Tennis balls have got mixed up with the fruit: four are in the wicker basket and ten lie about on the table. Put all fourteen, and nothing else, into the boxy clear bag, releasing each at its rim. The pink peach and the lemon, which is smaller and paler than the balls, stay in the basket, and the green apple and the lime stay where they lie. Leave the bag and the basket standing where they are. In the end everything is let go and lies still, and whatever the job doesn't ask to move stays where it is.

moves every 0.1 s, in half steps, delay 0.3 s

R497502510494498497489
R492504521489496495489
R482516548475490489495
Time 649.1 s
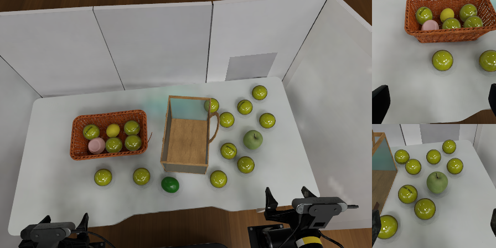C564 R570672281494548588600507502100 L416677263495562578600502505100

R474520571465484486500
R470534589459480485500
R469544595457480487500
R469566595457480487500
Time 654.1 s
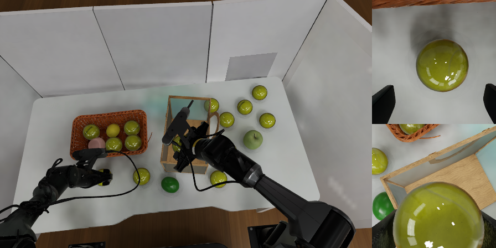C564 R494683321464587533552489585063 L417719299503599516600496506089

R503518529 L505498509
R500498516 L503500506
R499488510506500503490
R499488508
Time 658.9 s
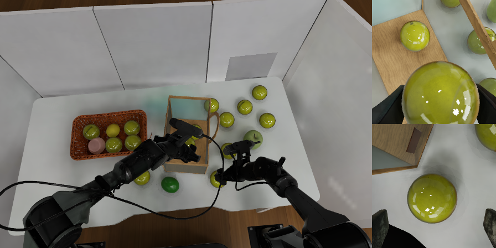C564 R537717302463592511589532531086 L500694323538584539585485450064

R497504492 L498496502
R498500496 L498496502
L498496502
L498496502
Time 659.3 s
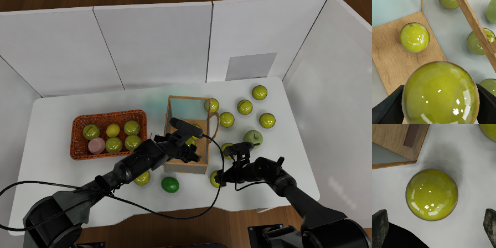C564 R537719300463592508589533530086 L500694323538583540585485449064

L498498500
hold
hold
hold
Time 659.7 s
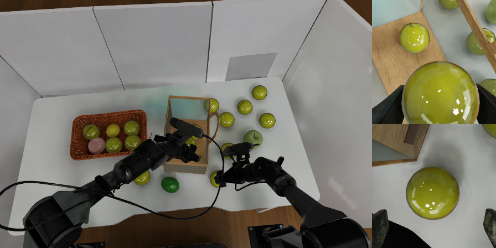C564 R537719300463592507589534530086 L500693323538583540585485449064

hold
hold
R484520502 L500486500502500500523
R470544501500498500500 L500470502504500498523
R464562502 L494474497502498496515
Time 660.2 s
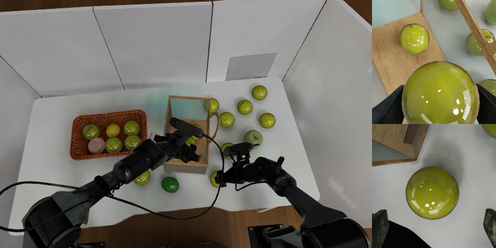C564 R537719300463592508589534530086 L500693323538583540585485449064

R470568503 L489484489
R479556504504500498492 L466484480498494500500
R488542503504500496492 L445482472494488499500
R494528501502500496468 L430476464492482497500
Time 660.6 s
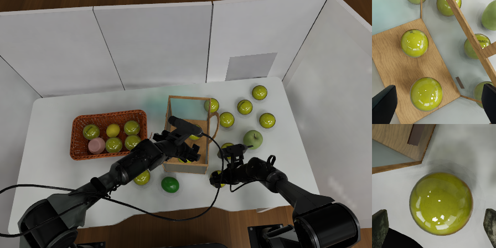C564 R531727300461592505588535531086 L500688323541581543585485449085

R498520500502500496471 L422474459492480497500
R507488491502500498485 L417488454488476499500
R518462486504498498487 L413500450486474498500
R515414472510490499487 L413522448482472500500
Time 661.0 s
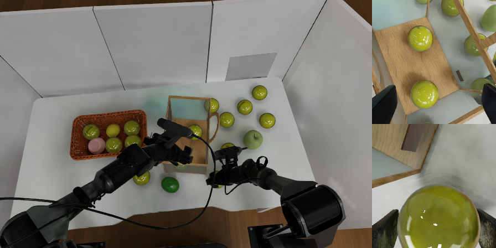C564 R529732301461592507588535531064 L491682318540580545587481455085

R512378463516482498487 L416538446480470502500
R502358450521470494490 L423554449478468501500
R490350447523462493490 L427564449475468503500
R463352457527454491490 L437570456473468503500
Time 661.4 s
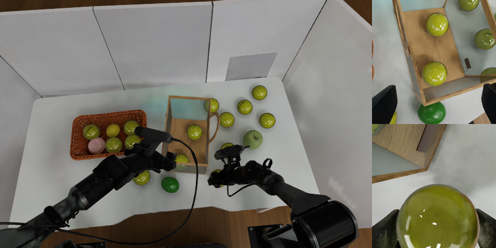C564 R530720299460591511587534536064 L477682310536582545592476470085

R441356469529450493490 L444574461476468501500
R415378504531452492490 L448586466473466505500
R398398531531456492490 L449596470471466509500
R385424571535466492490 L452598482469464510500
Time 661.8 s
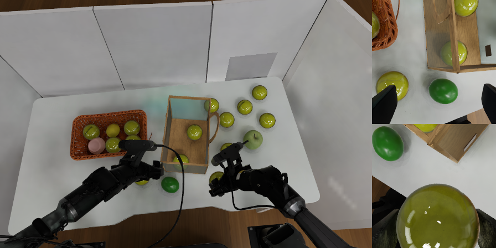C564 R524695291460591513575525562064 L467692303528587540596473491085

R382444599539472492490 L453602489469464510500
R399476629537484490490 L460592497473468511500
R414500651537490490490 L467582504475472509500
R438532650533496490490 L477562509481478508500
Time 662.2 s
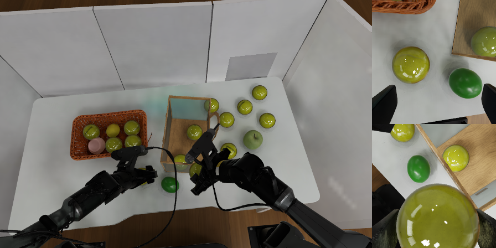C564 R506681300460590518559510580064 L459706299518593531596477514085

R457556642529498489490 L483544510487484507500
R478560600521500492490 L493524509492490503500
R492554566513502495490 L497512506496496502500
R496524536508500499490 L500508504
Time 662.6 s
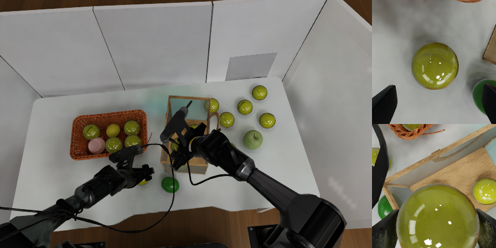C564 R494687323466589530556493583064 L454716300510597523594483529085

R498504520508500501490 L500508500
R499496512508498503490 L500508500
R497492510508500503490 L500508500
R497492510508500503490 L500506500
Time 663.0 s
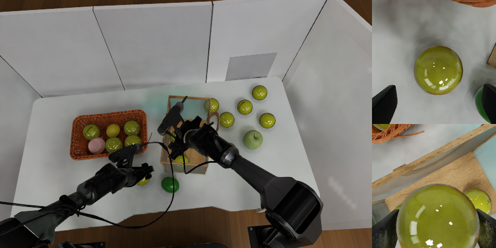C564 R494695330469590532556490582064 L454717301510597523594483530085

R497490508506500503490
R497492506
R498494502
R500496502
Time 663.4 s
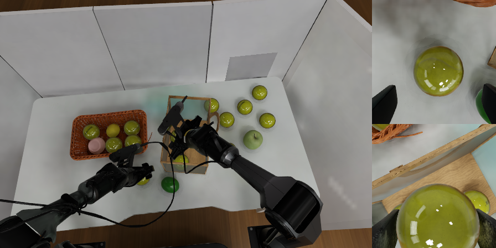C564 R494695331469589534555488582064 L454718301509597522594484531085

R500496500
R500496500
R500496500
hold
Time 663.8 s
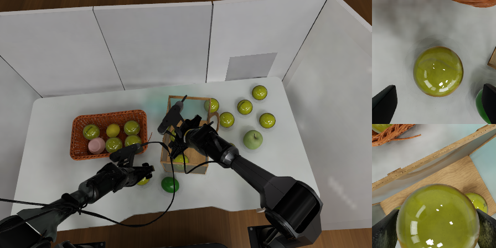C564 R494695331469588535555487582064 L454718301509597522594484531085

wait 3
R498484500502500502524 L502526502
R498470502504500502524 L503552506500502502500
R496474483500500504516 L507568511
R494488465494500503500 L507572513
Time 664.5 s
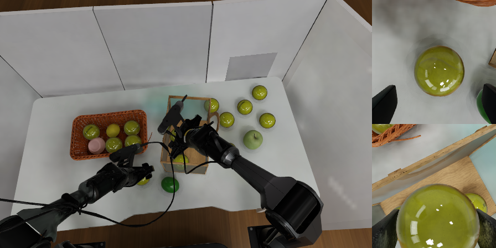C564 R494694331468588535555487582071 L454718301509597521594485531085

R496484443487504505500 L505558509502500498492
R499478425483508508500 L503542506502500498492
R511470407477518511500 L502526502502500498468
R520466394472524517500 L500518500500502500471
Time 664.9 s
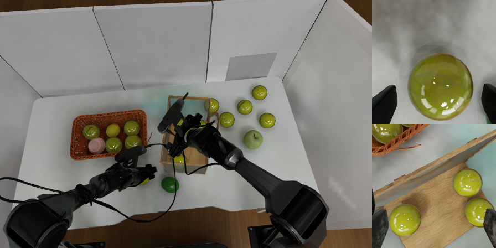C564 R493689329465586537556488582087 L455729304508597521594486530082

R547486393466536518500 L505484491500504500486
R566506399464544518500 L514456483500508500488
R589528430462558518500 L512416465496514504488
R602540457464568518500 L516384449493518505488
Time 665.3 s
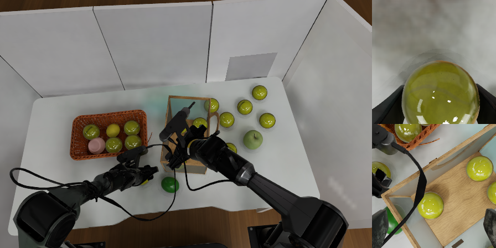C564 R496681313461586532567503575087 L456732304509597522594485530063

R609548482464578518500 L518360448493524505490
R611550497464584518500 L518350450493528505490
R608548510466586518500 L523346476498530504490
R607546518468588518500 L530344499502532502490
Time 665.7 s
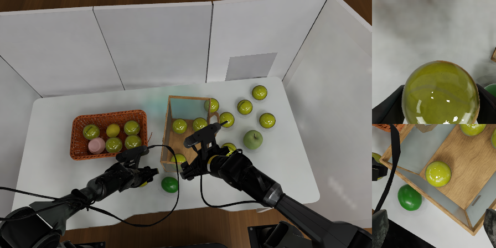C564 R512685304463588530587522543087 L458716298507598517597489523063

R603550528470588517500 L539366543508534501490
R601556536470588517500 L548388574512536499490
R589556552474582517500 L576416595523546497490
R579556565478578516500 L597436604529558495490
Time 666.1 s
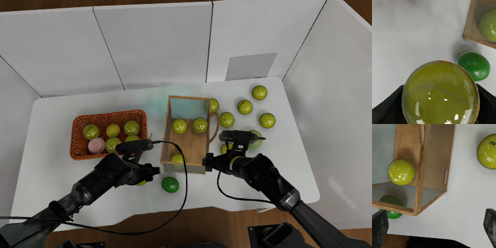C564 R530692307471590533594534491087 L463690299508598516599491506063

R552574570478564514500 L618464596539570494490
R532588570479552512500 L635486584545578493490
R512596556481532508500 L629536551549578492490
R500596538481520504500 L616576525549574492490
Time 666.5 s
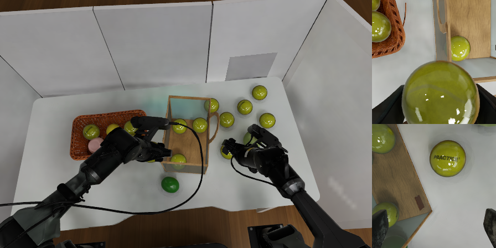C564 R544701317479592534576537447087 L476679316516595526596491475063

R491574523488510501500 L577574515539550492490
R490552517492506501500 L545554515527528493490
R491528509494504501500 L521520512517512492490
R492516503 L513498510511506493490
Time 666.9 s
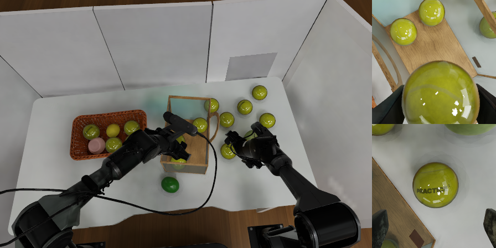C564 R545716324481594528566533433087 L494690322531587537578499437063

R494510499 L507492505507502495490
R494510497 L506492503504500496490
R494510497 L504494502504500496490
R494510497 L504494502504500496490
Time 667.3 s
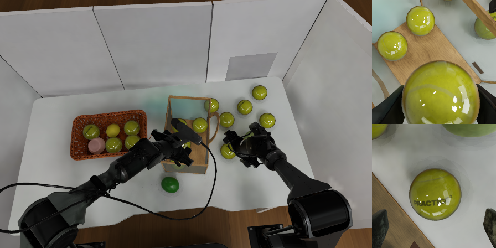C564 R545718326482594527565533432087 L496694324535585540574501433063

R496508498 L504494500
R496504498 L502494500
R498502498 L502494500
L500494498
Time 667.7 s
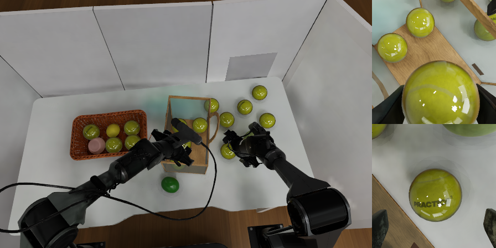C564 R545719326482595526565532431087 L496694324536584541575501433063

L500496498
R500502496 L500496498
hold
hold
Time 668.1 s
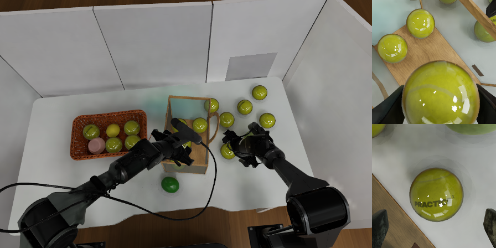C564 R544719326481595526565532431087 L496693324536584541575501434063

hold
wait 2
R495524506 L502486502500500498518
R490548513498502500500 L502470504502500496518
R488562521 L493466509502494496511
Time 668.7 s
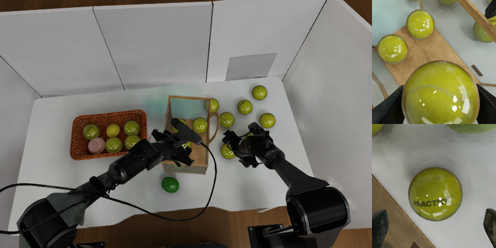C564 R544719326481595526565532431087 L496693324536583542575501433063

R487566525502500498500 L482472514498490498500
R489552523504500498492 L468470514494484499500
R492536521506500501492 L456466515492482499500
R494518517506500501467 L438460517488472499500
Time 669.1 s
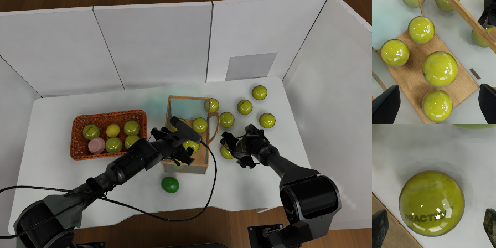C564 R543728327482596523565529430087 L496689324538582544576500434079

R496510516506500501471 L425460518486466500500
R513488495504502500485 L413470518480458500500
R529470477502504498488 L407480519478454499500
R538430454508500499488 L403502519476450501500
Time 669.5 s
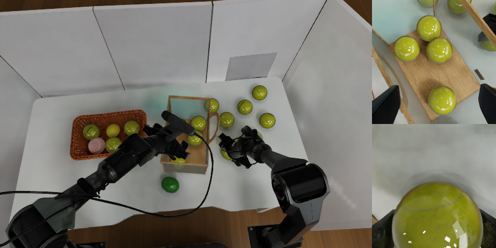C564 R541733328482596523566529430064 L489682326533583544583496445079

R539398438512494497488 L405518519471448503500
R517374421517474494490 L405526519471446503500
R496364411519458490490 L405528519471446503500
R468356414524438487490 L405536517471444503500
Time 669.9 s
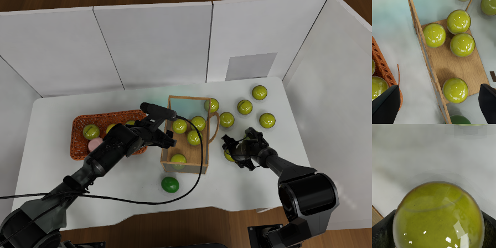C564 R545724323482595526566532432064 L474681329522588542595491470079

R447354421526424485490 L407540518469444505500
R421364433528408483490 L410546516469444505500
R402370442532398482490 L412550516471444505500
R377396464535390478490 L414552514471444503500
